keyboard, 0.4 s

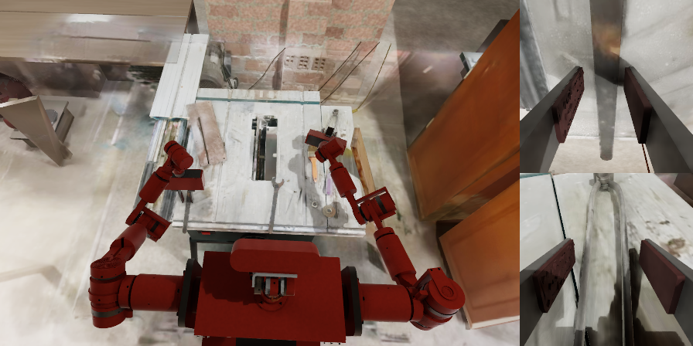R 328 1139 830, 31 56 77, 93 0 -37, 51. L -281 1142 498, -1 98 -18, 100 1 -1, 31. Camera 1156, 1 88 48, 100 -1 0

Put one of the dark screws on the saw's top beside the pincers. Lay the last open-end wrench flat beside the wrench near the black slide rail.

R> r3 w1 x1
